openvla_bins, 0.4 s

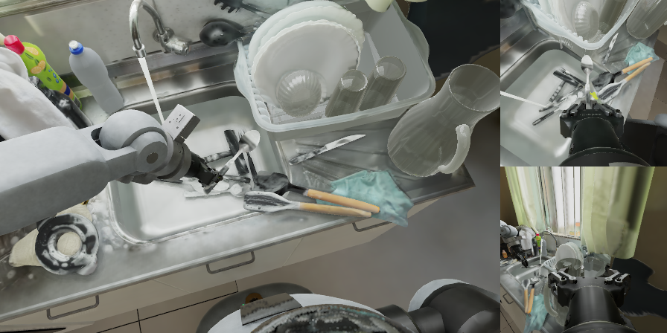R 523 -146 624, -69 -53 50, 70 -67 25, 102. L -71 21 824, 36 19 91, 73 55 -40, 15. Camera 977, 0 -37 -93

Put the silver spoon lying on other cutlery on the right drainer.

128 128 128 128 128 128 255 168 121 130 137 161 201 0
